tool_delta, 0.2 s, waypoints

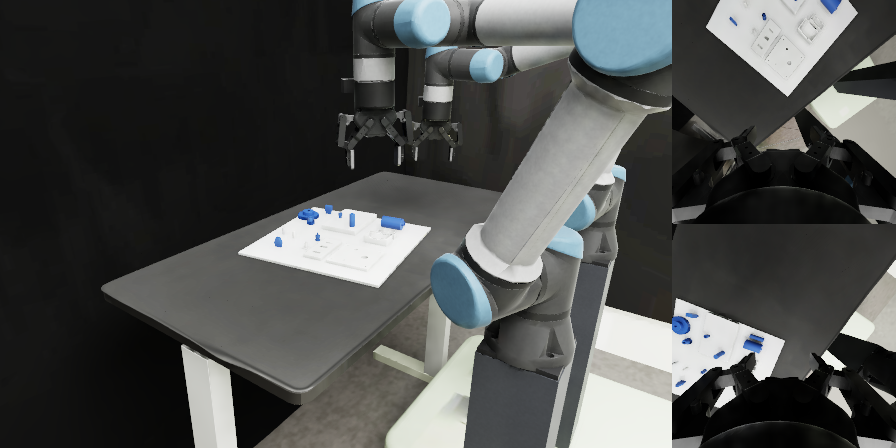R 266 326 1324, 0 100 0, 100 0 -10, 85. L 74 239 931, 3 100 -3, 98 -2 22, 85. Camera 527, 0 37 93, 100 0 0

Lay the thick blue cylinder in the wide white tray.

R493487519499499505500 L500500500
